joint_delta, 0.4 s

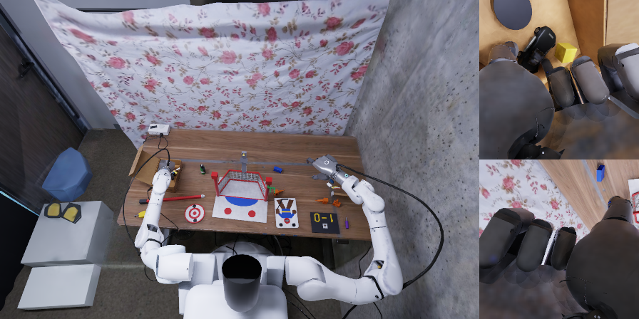R joints -83 -70 37 -107 -24 34 20, 519 -346 322, 40 13 -91, -86 -28 -42, 64, tips -47 -125 238, -48 -203 238, -13 -139 139, 5 -144 129, 24 -149 124. L joints 34 39 18 -69 72 -3 -27, 651 458 22, -1 28 -96, 94 33 8, 41, tips -59 143 226, -58 192 226, -25 148 130, -6 152 122, 13 163 111. Camera -184 -19 1426, 56 3 -82, 3 -100 -1

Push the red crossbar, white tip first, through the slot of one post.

R500500500500500500500499t500500500i500500500 L527544449383459493417503t500500500i500499500
